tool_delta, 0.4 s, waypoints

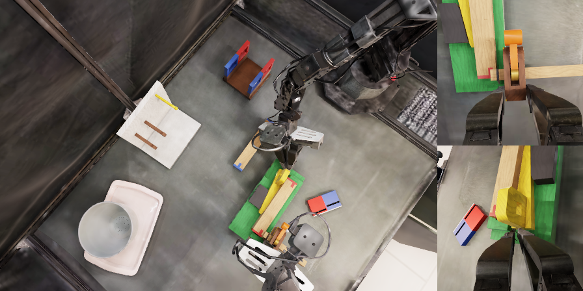R 175 716 75, 6 60 -80, -80 50 32, 0. L 117 673 -121, 15 97 21, 80 1 -60, 24. Camera 766, 0 98 18, 100 0 0

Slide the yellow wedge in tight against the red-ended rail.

R512501507500501499500 L500500500500500500476
